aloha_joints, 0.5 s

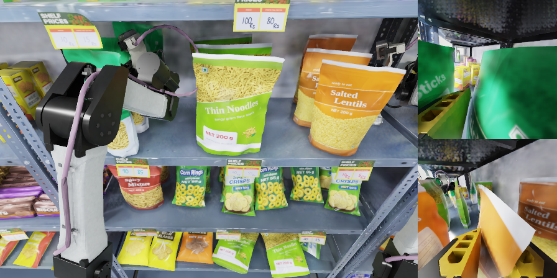R joints -26 116 86 29 -85 0, 489 -338 184, 51 86 0, 86 -51 -1, 25. L joints -15 115 76 85 -77 36, 463 323 228, 40 90 17, 89 -43 16, 62. Camera -137 47 427, 79 3 -62, 2 -100 -1
[-0.265, 2.008, 1.327, 1.489, -1.342, 0.634, 0.66, -0.459, 2.016, 1.501, 0.498, -1.487, -0.007, 0.26]

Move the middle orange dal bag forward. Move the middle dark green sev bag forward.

[-0.270, 2.055, 1.361, 1.478, -1.383, 0.651, 0.80, -0.474, 1.993, 1.462, 0.524, -1.467, -0.007, 0.56]
